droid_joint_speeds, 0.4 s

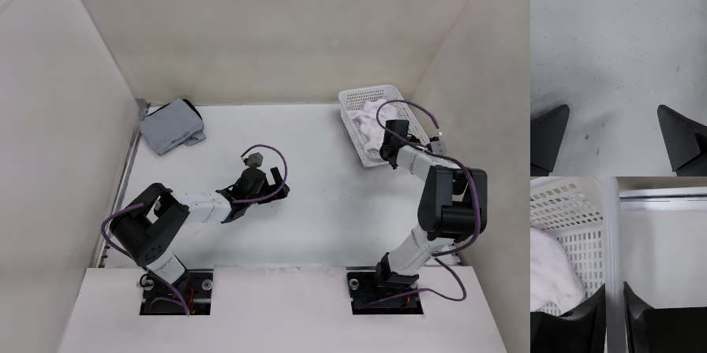R joints -6 101 62 -14 44 68, 408 -437 86, 36 -73 -58, -92 -18 -34, 14. L joints -44 95 39 20 -7 -49, 297 12 49, 66 -48 -58, -8 -81 58, 94. Camera -113 43 857, 50 0 -87, 0 -100 0

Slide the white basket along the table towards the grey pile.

[-0.06, -0.18, -0.28, 0.40, -0.27, -0.48, 1.00, 0.00, 0.00, 0.00, 0.00, 0.00, 0.00, 0.00]
